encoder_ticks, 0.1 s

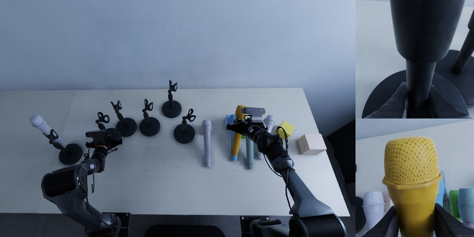R joints 10 84 -56 12 22 0, 402 -234 217, 70 17 -69, 4 -98 -20, 36. L joints 15 106 -31 12 -39 -5, 397 386 87, 85 12 -51, 13 -99 -2, 16. Camera 4 1 967, 48 4 -87, 2 -100 -3
2157,3008,1405,2180,2296,2053,36,2224,3258,1698,2187,1604,1996,16

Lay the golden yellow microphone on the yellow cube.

2101,3023,1389,2192,2333,2029,0,2260,3271,1647,2207,1587,1983,0
